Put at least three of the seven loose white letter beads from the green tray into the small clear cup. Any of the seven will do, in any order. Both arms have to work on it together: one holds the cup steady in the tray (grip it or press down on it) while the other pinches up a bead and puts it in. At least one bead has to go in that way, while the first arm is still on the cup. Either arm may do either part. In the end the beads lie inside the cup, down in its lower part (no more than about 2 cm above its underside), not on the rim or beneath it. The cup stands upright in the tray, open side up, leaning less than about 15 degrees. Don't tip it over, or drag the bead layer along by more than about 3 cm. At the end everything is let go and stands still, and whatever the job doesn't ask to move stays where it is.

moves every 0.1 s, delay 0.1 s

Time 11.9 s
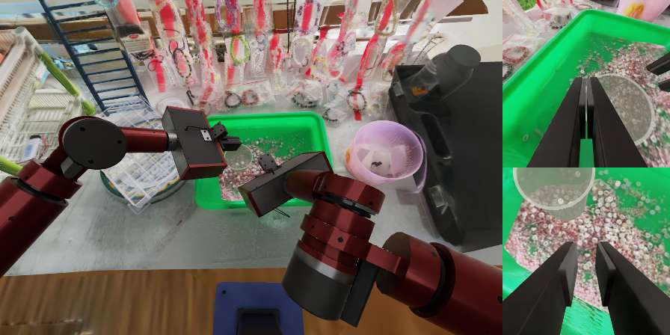C565 R505612295478589541587499549018e574549222 L490607314573560532540499409001e414561228

hold
hold
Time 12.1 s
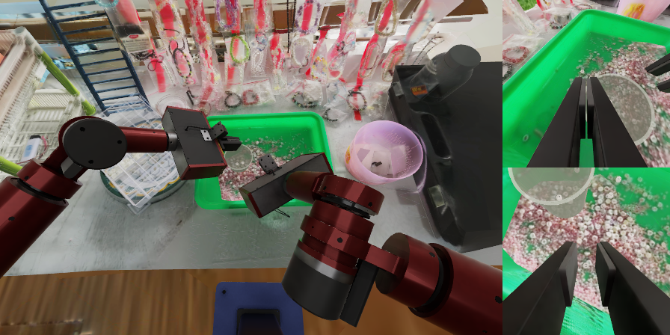C565 R505613295478589541587499548018e574550222 L490607314573560532540499409001e414561228

hold
R500505499
R499510499
R500509499
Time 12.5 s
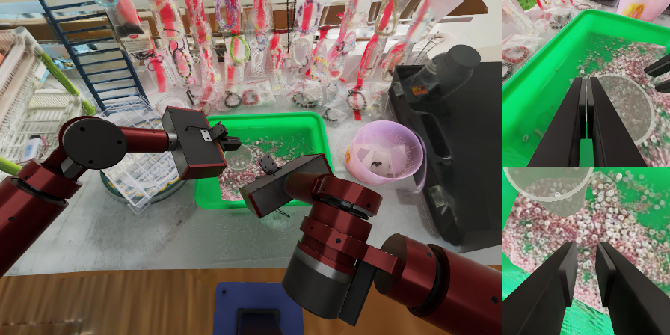C565 R505614295478589541588499548018e574550221 L490607314573560532540499409001e414561228

R500506499
R500504500
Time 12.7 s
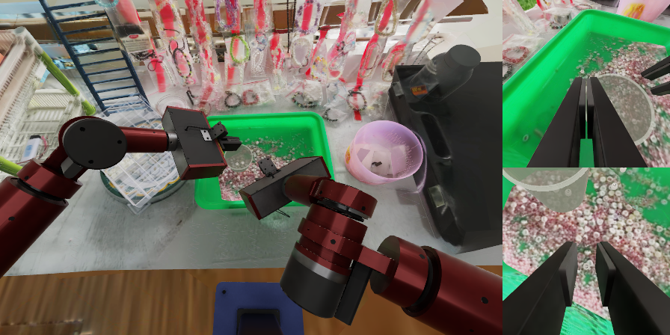C565 R505616295478589541588500548018e573550221 L490607314573560532540499409001e414561228

hold
R500500500499500500488
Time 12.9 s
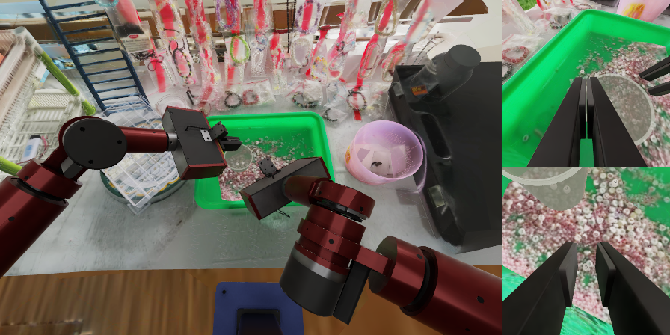C565 R505617295478589541588499548018e573550220 L490607314573560532540499409001e414561228

R500500500499500500488
hold
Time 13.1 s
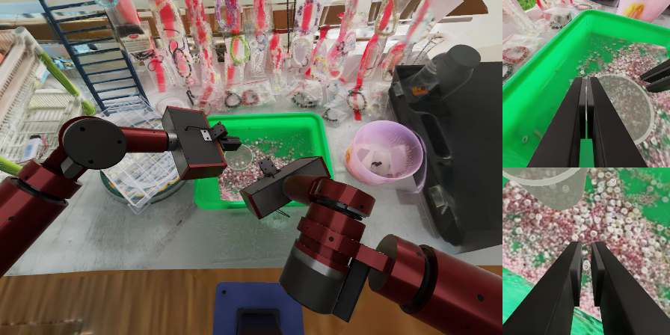C565 R505617295478589540588500548007e573550221 L490607314573560532540499409001e414561228

hold
hold
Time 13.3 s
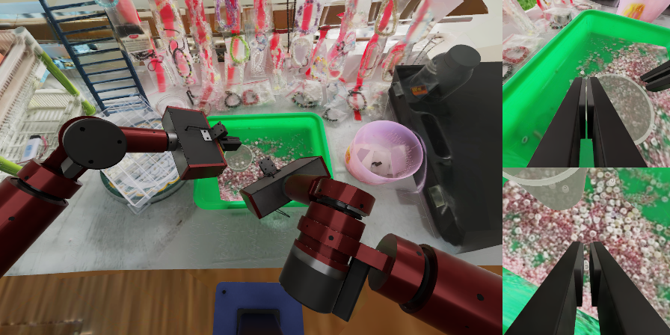C565 R505617295478589540588500548005e573550221 L490607314573560532540499409001e414561228

hold
R498488500504500502506
R497476501507500504500
R493469506510499506500
